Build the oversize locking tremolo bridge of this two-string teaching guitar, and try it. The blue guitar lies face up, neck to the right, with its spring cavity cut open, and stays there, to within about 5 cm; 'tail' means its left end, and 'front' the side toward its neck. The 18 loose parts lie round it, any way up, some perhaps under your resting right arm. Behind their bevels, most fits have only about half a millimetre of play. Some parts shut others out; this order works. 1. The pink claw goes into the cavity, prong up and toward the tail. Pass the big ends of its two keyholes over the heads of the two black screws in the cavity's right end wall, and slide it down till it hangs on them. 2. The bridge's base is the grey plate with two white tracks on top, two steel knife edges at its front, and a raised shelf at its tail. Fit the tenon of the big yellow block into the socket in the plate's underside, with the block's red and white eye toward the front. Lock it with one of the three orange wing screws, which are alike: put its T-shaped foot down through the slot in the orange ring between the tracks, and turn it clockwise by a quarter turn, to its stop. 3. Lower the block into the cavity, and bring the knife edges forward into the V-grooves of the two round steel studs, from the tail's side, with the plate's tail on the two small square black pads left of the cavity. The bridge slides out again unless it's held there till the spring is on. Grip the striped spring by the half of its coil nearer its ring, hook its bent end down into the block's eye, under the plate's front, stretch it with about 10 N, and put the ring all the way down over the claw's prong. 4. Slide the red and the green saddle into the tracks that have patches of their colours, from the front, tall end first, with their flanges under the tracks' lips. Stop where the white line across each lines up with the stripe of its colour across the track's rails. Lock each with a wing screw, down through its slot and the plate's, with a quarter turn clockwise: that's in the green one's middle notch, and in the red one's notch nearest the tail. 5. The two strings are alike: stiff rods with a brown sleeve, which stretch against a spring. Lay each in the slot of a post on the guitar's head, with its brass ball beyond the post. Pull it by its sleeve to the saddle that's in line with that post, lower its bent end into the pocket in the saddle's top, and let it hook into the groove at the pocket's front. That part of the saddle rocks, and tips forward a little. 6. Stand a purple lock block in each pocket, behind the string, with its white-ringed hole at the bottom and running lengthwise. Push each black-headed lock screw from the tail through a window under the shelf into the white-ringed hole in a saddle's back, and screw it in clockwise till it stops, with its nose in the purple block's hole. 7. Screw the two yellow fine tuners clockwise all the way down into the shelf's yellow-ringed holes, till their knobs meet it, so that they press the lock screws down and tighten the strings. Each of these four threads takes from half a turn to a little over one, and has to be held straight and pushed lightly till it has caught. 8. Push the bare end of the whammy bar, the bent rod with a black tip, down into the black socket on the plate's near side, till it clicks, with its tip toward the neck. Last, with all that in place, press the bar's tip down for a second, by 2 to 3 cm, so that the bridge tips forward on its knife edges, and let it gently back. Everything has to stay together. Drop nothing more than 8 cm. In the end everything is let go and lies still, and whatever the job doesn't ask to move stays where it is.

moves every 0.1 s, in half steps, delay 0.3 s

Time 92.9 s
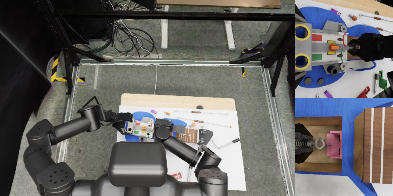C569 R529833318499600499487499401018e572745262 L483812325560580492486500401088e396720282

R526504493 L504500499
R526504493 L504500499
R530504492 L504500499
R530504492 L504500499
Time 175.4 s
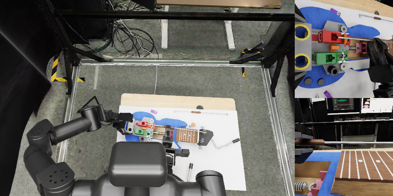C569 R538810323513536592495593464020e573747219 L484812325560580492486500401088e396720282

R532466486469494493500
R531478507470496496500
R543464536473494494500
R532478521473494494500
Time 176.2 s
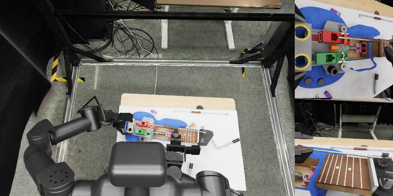C569 R549803317512570570504570429020e592741227 L484812325560580492486500401088e396720282

R594474567441486489524
R592492569442486492516
R592508567444488492500
R576538555456490495500
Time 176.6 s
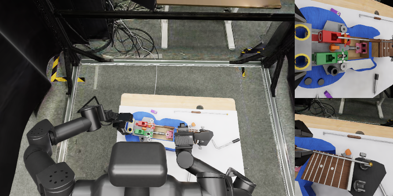C569 R562801322511592538513537408040e602734240 L484812325560580492486500401088e396720282

R561562548468492495500
R541582529472494498500
R532588523473494500500
R524570520480496500500
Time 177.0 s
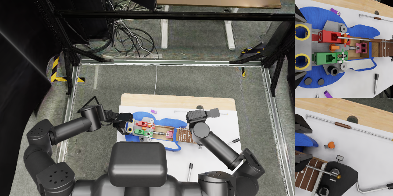C569 R577810332513599505522502403043e604729256 L484812325560580492486500401088e396720282

R517550518486498499500
R506524511
R501506506
R497500503
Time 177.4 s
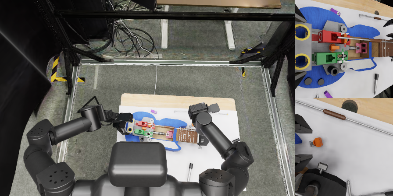C569 R583825335513599490525487404043e597731265 L484812325560580492486500401088e396720282

R495500503
R498500502
R498498502
hold
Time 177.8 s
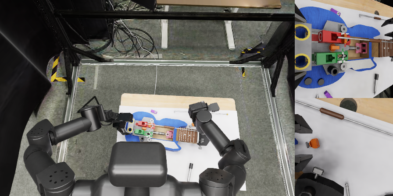C569 R583826335513599489525486404043e595731268 L484812325560580492486500401088e396720282

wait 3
R500514500
R502526500
R500534498500498498494
R500532498500498498494
R500528498500498500495
R502520500
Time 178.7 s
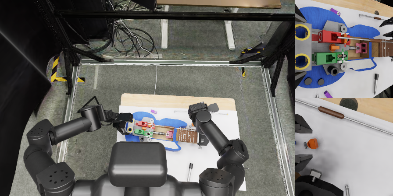C569 R583829335513599489526486404042e594732268 L484812325560580492486500401088e396720282

R500516500
R498516500
R500516500
R500514500
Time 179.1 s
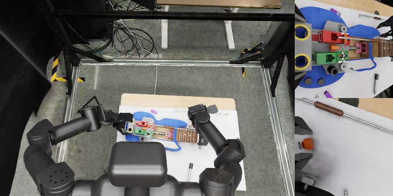C569 R584834335514599490526486404037e591733270 L484812325560580492486500401088e396720282

R500514500
R498510500
R498504502500500500463
R498500502500500500463
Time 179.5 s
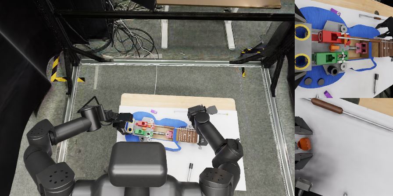C569 R584837334513599490526486404037e589733270 L484812325560580492486500401088e396720282

R498500502500498500474
R498500502500498500474
R500500502500500500474
hold
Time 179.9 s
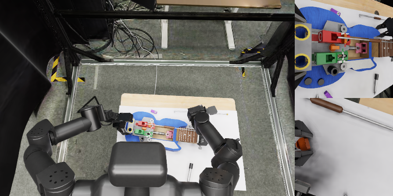C569 R584838334514599489526486405027e589734271 L484812325560580492486500401088e396720282

hold
hold
hold
R495478503
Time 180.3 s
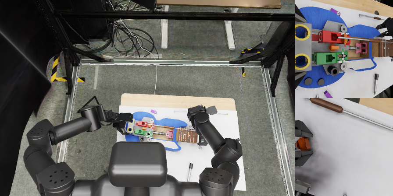C569 R584838334514598489527486405027e590733270 L484812325560580492486500401088e396720282

R493456505
R487426505505500503490
R481408504509502506490
R462398496521506515490
R445396488532508523490
R437402470533508528490
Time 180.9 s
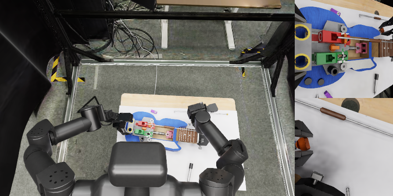C569 R581824336511599492526489404027e597731265 L484812325560580492486500401088e396720282

R435406461533510528490
R430418446527512526490
R424428433523512525490
R426460415512512519490
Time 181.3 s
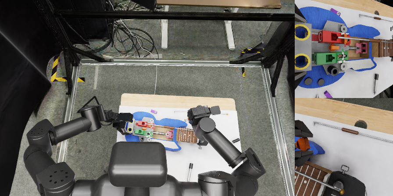C569 R568802334493598518518519403027e607727251 L484812325560580492486500401088e396720282

R428488397501512513490e483522427
R436526390491510504490e466536440
R445554386482510500490
R460574391475508493490
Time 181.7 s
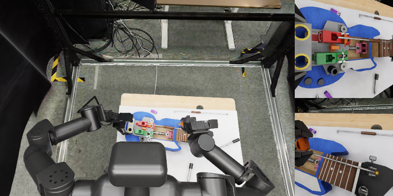C569 R554791320483594531505532405027e609728237 L484812325560580492486500401088e396720282

R467584397472504488490
R475592405470504485490
R480592412469504483490
R485596417469504481490
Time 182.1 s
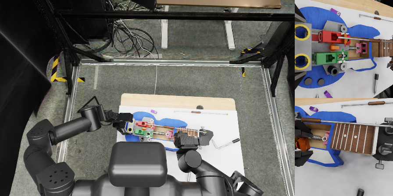C569 R546805298490598517500517401027e601735230 L484812325560580492486500401088e396720282

R488596422470504479490
R493576439475502484490
R493556458482500488490
R498546479491500494490
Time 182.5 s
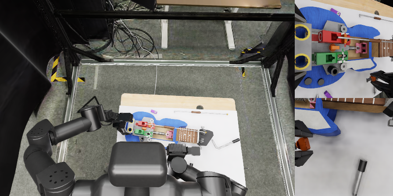C569 R544825280504600494497494400027e592742231 L484812325560580492486500401088e396720282

R497544493
R502526500
R501508496
hold
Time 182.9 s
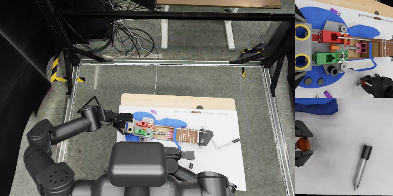C569 R543835275509599487497487401027e585745232 L484812325560580492486500401088e396720282

hold
hold
hold
hold
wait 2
